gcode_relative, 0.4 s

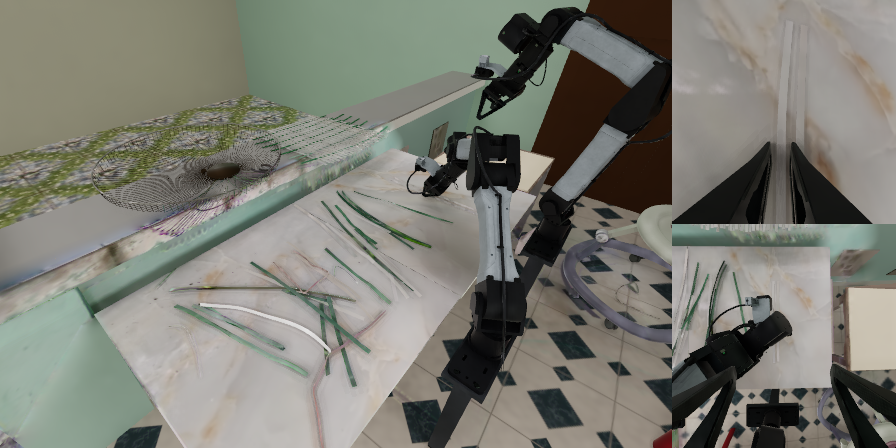R 273 -273 313, 43 0 -90, 1 -100 1, 98. L 384 -229 16, 53 -15 -83, 1 -98 18, 22. Camera -22 710 617, 53 -60 -61, -75 -66 0

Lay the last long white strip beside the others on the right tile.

T2 G91 G1 X14.6 Y44.6 Z50.7 A0.4 B-0.2 C-0.6 S22.1
